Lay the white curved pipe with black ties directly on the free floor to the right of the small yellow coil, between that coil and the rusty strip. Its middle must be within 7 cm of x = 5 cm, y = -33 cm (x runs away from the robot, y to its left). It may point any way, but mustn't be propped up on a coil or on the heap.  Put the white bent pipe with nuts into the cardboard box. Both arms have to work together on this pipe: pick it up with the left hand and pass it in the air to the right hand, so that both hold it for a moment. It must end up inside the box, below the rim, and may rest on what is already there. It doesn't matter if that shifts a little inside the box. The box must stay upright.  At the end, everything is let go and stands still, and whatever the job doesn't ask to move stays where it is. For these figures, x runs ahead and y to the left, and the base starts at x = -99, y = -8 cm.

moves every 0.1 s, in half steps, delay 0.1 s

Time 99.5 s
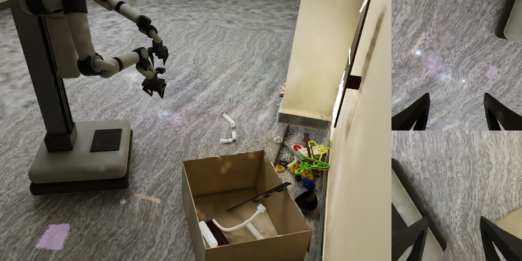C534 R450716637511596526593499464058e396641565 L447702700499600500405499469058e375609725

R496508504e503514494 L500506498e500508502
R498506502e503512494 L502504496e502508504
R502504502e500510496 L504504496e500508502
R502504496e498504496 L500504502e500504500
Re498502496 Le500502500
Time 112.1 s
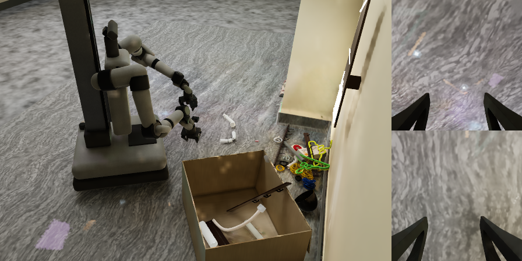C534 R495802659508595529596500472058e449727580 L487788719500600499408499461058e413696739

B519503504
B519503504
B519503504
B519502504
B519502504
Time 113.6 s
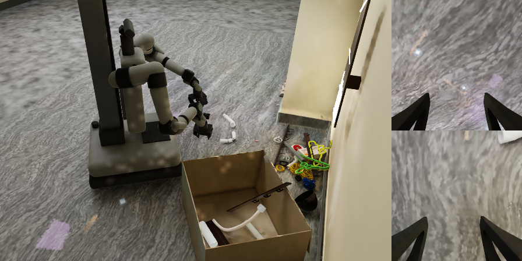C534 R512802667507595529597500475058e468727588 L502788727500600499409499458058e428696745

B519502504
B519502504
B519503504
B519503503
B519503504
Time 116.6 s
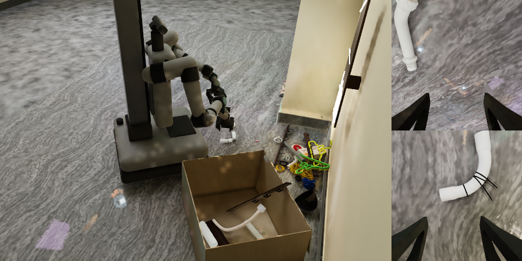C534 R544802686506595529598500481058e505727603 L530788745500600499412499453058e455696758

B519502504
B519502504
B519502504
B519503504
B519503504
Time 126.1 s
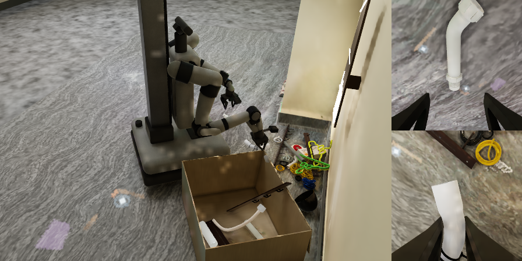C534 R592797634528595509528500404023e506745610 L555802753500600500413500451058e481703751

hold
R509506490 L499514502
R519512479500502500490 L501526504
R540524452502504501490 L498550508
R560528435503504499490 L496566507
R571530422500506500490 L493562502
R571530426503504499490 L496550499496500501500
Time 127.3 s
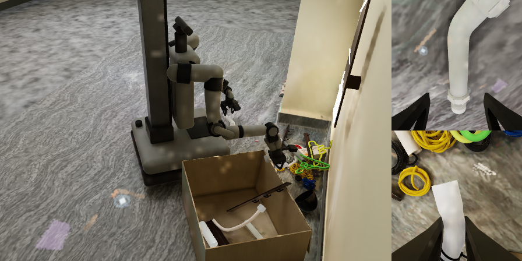C534 R614809607528596505520499402023e524738601 L555817756501600499413500451058e485712746

R517506486 L497504501
R509502497 L497504501
R506500500 L497504501
hold
hold
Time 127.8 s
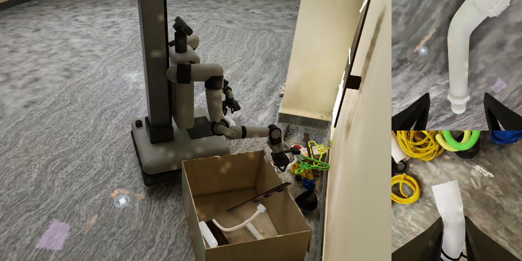C534 R616810604528596505520499402023e527736600 L555817756500600499413500451058e485712745

hold
hold
hold
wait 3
R497514497502502501490
R493526496
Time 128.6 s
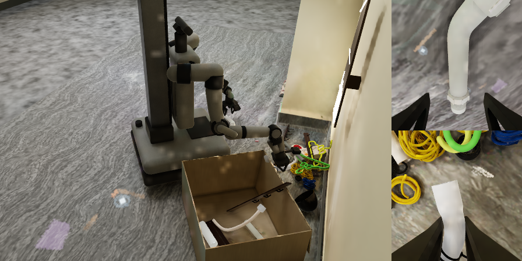C534 R617810604529596506520500402023e527735600 L555817756500600499413500451058e485712745

R488548492 L498510499
R488564492 L498518499
R487560496 L499530497500498500500
R496542501 L499538496
R506524506 L499534496
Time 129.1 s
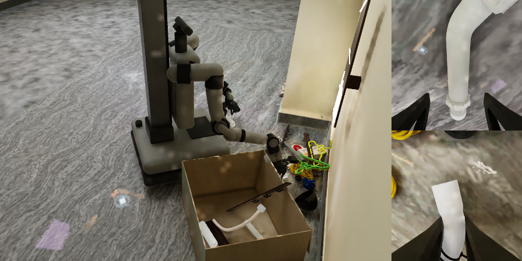C534 R614823601527596506519500402023e528735601 L554821757500600499413500450058e486714744

R506518508 L500528494500498500500
R502514507 L503518499
R498512506 L503512497
R501504503500502500524 L503506499500500500460
R503502503500502500524 L502502501500500500460
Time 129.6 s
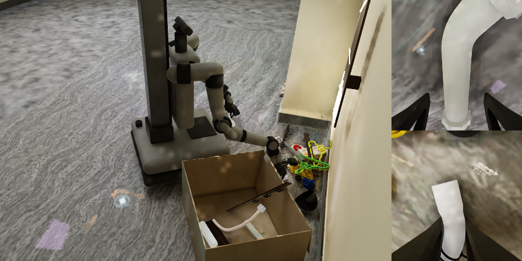C534 R615826601528596506519501402025e531734603 L554826756500600499414499449043e488717741

R501502503500500500521 L502500501500500500460
R501502504 L501500503500500500478
R499502504 L502500501500500500479
R499502504 L502500501500500500479
R497504501
R497488501 L500484500
R497470501 L500466500
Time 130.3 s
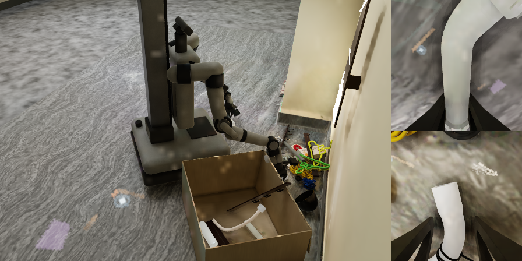C534 R616825602529595506519501402045e530734602 L555825755500600499414500450022e487715742

R496434505503498499500 L500428492496498501490
R487414507506498500500 L499400489494494500490
R480404523515492498500 L514390469482488497490
R473404540524488497500 L519398445471482497490
R465412550531486495500 L523412426463478497490
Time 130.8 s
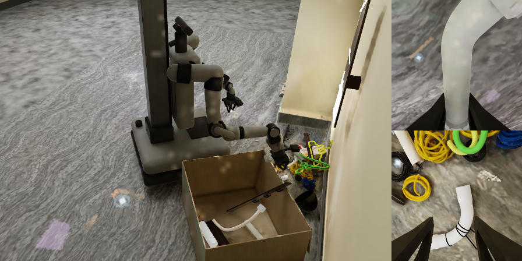C534 R615804607531594515523508403045e523737597 L558805748503599488417496444022e482707749

R461418557535484494500 L526422416461476496490
R458422568540480494500 L527426414461476496490
R458420568540480494500 L522432409459476496490
R458420567538482493506 L522434409459474496490
R459418569538482493506 L526434412459474496490
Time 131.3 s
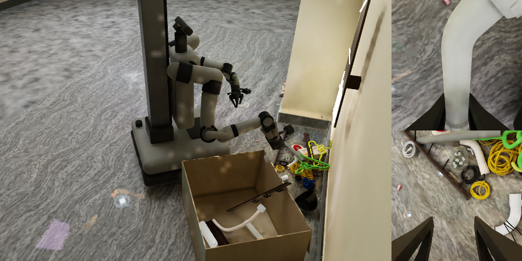C534 R606778626533578553541539418047e513739590 L567782723516586452432474431022e479706750

R459418571540480494500e478502485 L527432408458476495490
R461416572540480494500e483502488 L529430402458476495490
R463418566538482493500 L528432398458476495490
R464414568540482492500 L528432398456476494490
R463412572542480492500 L527432400456478494490
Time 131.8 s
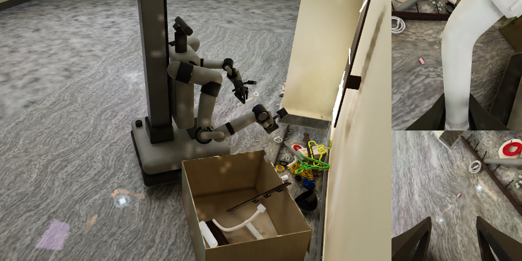C534 R598757642526555579555559441050e508740588 L575764704532566432445454430022e477715746

R463410572542480492500e494506506 L527432401458478495490
R468416576538482491505e499506510 L526436412461480496490
R472426575534484492505 L523442421466482496490
R483452589525488495500 L517456438474486496490
R493470596518492495500 L514462450478490497490
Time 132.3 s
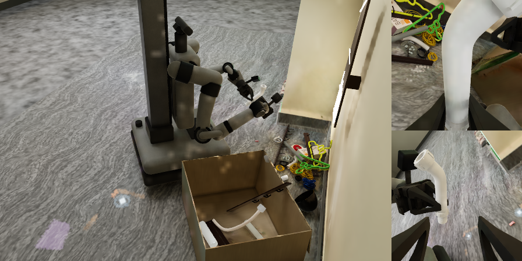C534 R589736664513522597566570475054e508742593 L582747682550538422455434440022e478732729

R505488585509498497500e519504525 L508476467484492499490
R513506567e521498515 L505482478490496499490
R509512553 L499494489
R510510543 L497496495
R510504528 L497498497
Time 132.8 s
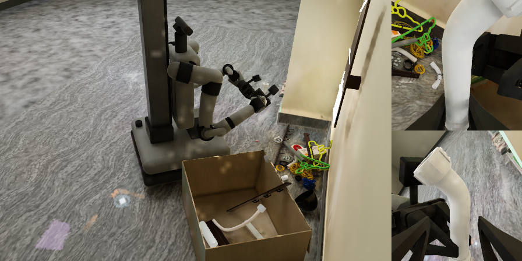C534 R589735680512517598568570479054e511742599 L584744677553532421457430443022e479737722

R505502518 L497498497
R504502508 L497500497
R503504503e505498491 L497500497
R502504501e505498491
hold
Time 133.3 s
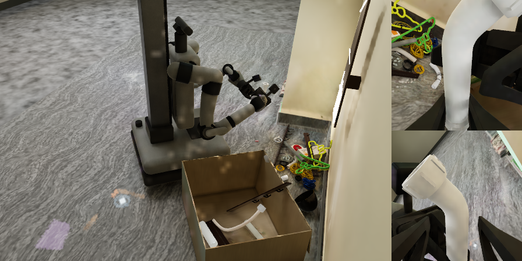C534 R591735684513517598568570479054e512742601 L584743677553532421457430443022e479737722

hold
hold
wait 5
R500500500500500500460
R502502501500500500460
R500502500500500500461
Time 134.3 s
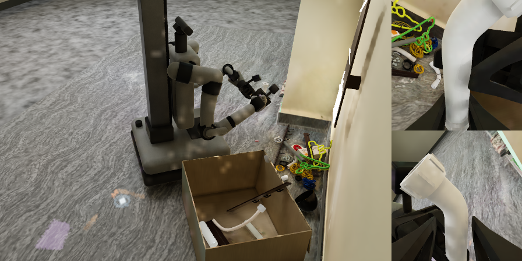C534 R591736683513518597568570478031e513742601 L584743677553532421457430443022e478737722

R497498501503498499479
R497500501502498501479
R497500501502498501479
hold
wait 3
L500500500500500500534
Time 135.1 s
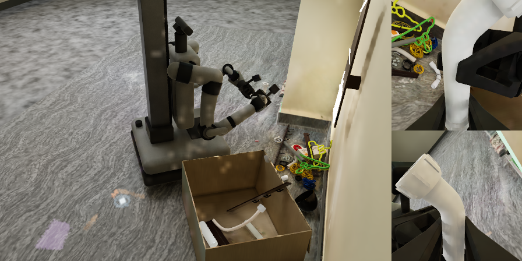C534 R591736683513518598568570478022e513742600 L584743677553532421457430443022e478737722

L500502500500500500534
L500502500500500500528
R503504499 L500502500500500500508
R503504499
R503504499
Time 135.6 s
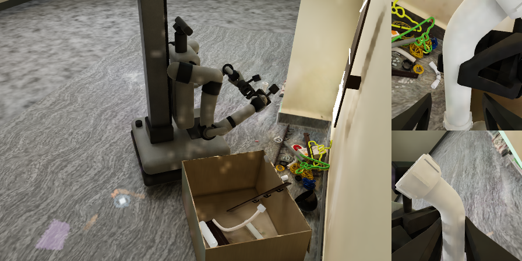C534 R590736684512517598568570479022e513742600 L584743677553531421457430443054e478737723

R503502499
L491496514
L483490526
R504502480496504501490 L468482549
R508500463491506501490 L454480559
R514498421485510502490 L457486556
R513500391478514504490e498490453 L464490541e465478539
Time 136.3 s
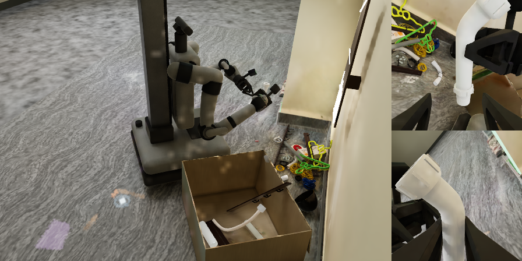C534 R592734678515520597567570475022e513742599 L578738688554531422457430443054e474736726

R517502371474518504490e499486443 L473494525e472478535
R511506371471516506490 L485498520
R514504368471516506490 L493500508
R514500370473516506490 L497500503
R514500370473516506490e504466434
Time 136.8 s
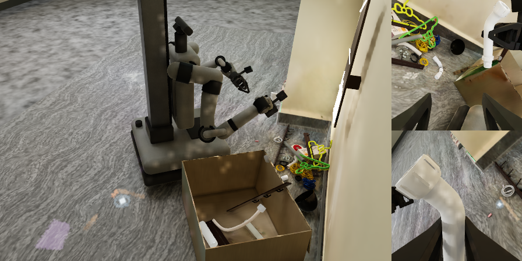C534 R596734645527542586559564450022e513738587 L573737693553532421458429443054e469732731

R516496369473516504490e501454418 Le493490515
R508502362471516506490 Le493488517
R502504362470516507490 L499504502
R488510366470516509490
R483510362468518507490
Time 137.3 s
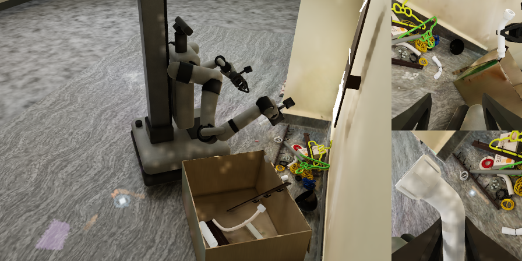C534 R599731612537561570548552429022e511726570 L573737693553531421457429444054e468731733

R472512363470518509490
R463512371474516511490
R454514374474516511490
R449518377472516510490
R439520380474516511490e426450470 Le496492511
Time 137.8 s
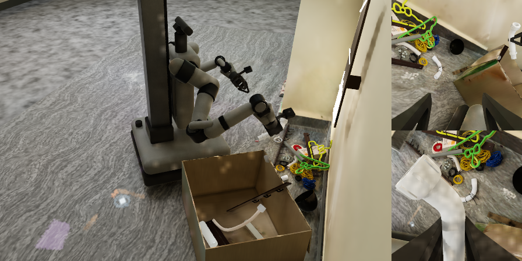C534 R592731577543578545532534411022e499713556 L573737693553531421457429444054e468731733

R435520381474516511490e424456480 Le494492511
R432524382474514511490 L499504502
R432524384474514511490
R430516382474516509490
R433508387477518505490
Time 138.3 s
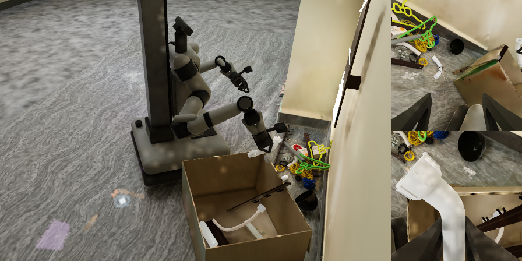C534 R577734545542589518518511402022e483707553 L573737693553531421457430444054e467730734

R434508385477520505490
R434512385477518507490
R434508385475516507490
R432508382477516505490 Le494492511
R432514384477518505490 Le494492511
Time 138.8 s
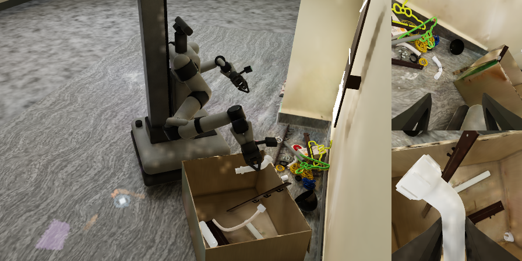C534 R559734511538592488501486401022e475713559 L573737692553531421457429444054e467730735

R431514380475518507490
R429542392479510512490
R429570406486502517490e497534524
R436602444500492521490e497540529
R447614475509484519490
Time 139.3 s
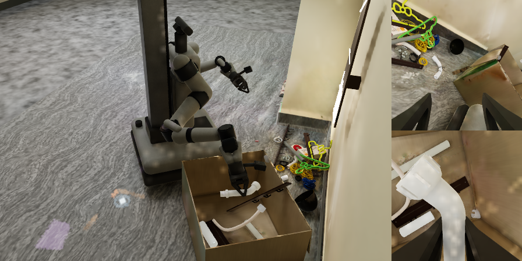C534 R544745487527592472498471404022e472717562 L573737693553531421457429444054e467729736

R458628501516478522490
R460630508518476522490
R460630513517476524490e514526515
R459628510516476524490e525530514 Le497492510
R472624514515480517490 Le496492511
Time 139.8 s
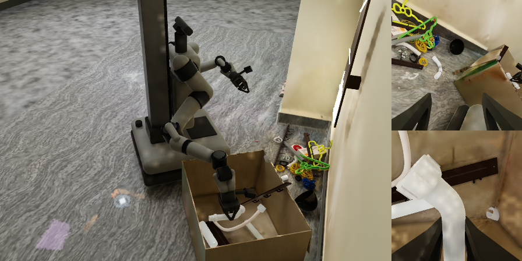C534 R533777488511599489524487404022e473722565 L573737693553531421457429444054e467728736

R477620512514482517490
R487608502507486513490
R498598499505490506490e562520503
R503580497e565518506
R510572501500498500490
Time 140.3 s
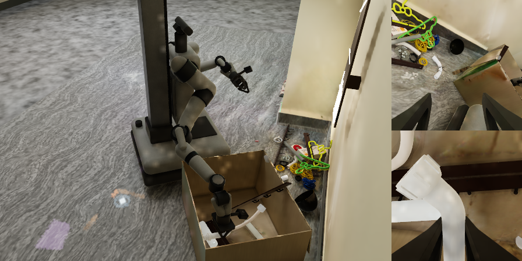C534 R527807490500600500537500407022e484726565 L573737693553531421457429444054e467727737

R506560502
R505544497
R512520489
R513510492
R508504496 Le498494508
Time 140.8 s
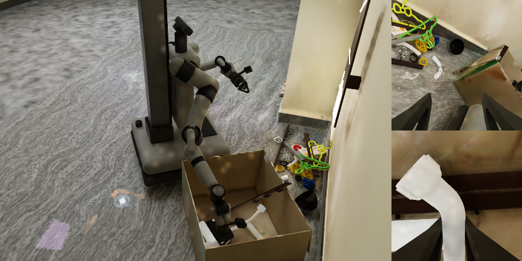C534 R527820491499600501537501407022e495726565 L573737693553531421457429444054e467727737

R503500497 Le498494508
R501500496
hold
hold
hold
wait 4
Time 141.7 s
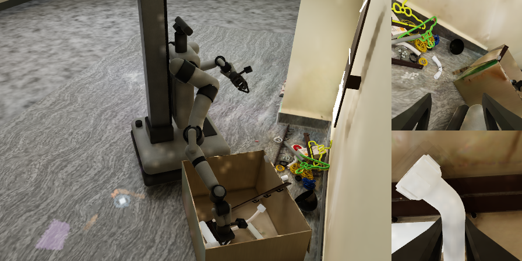C534 R528820491499600500538501407022e496726565 L573737693553531421457429444054e466726738

R500502500500500500527
R500502500500500500527
R500502500500500500523
R500502500500500500505
hold
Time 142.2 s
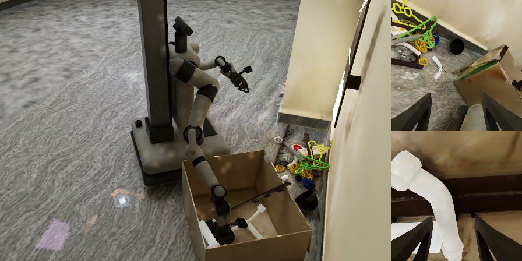C534 R528820490499600500537500407047e496726565 L573737693553531421457429444054e466726738

hold
hold
R499486502
R500470500
R494434500
R480410502501504503500
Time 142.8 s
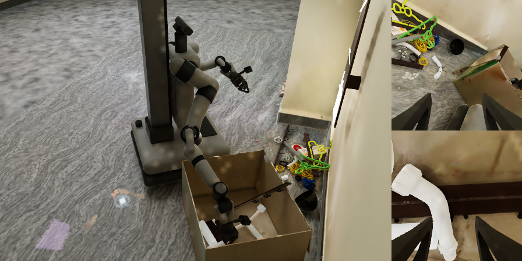C534 R532813490502600499539499408047e492726565 L573737693553531421457429444054e466726738

R477396505497508497500
R479396508495512494500
R477396512492518491500
R482394509490520486500e461522542
R486394510488522484500e475524545
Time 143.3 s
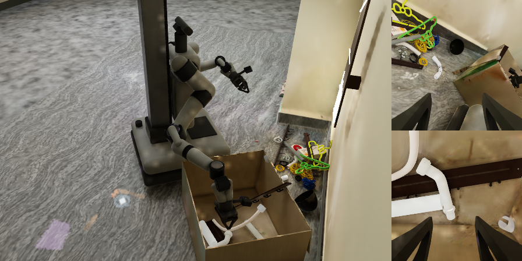C534 R531784490509599492530490405047e475727569 L573737693553531421457429444054e466726738

R488398511489524482500
R496408511490520484500
R491416508490518486500
R491438508493514489500
R492450506494512492500
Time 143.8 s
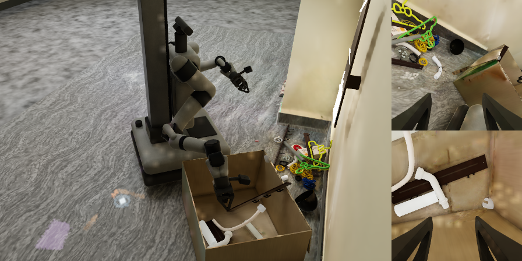C534 R530759491521595479511476404047e471730576 L573737693553531421457429444054e466726738

R494468506497508495500
R494478505499506496500
R495492503
R495498503
R495500503
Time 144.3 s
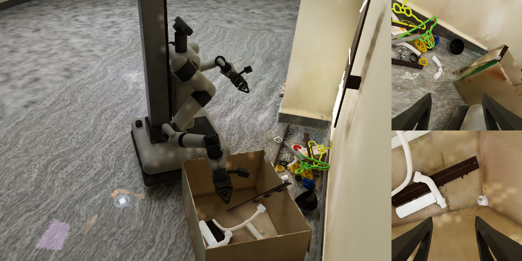C534 R530753492524594475505473404047e471730577 L573737693553531421457429444054e466726738

R495500503
R495500503
R495500503
R497500501
hold
hold
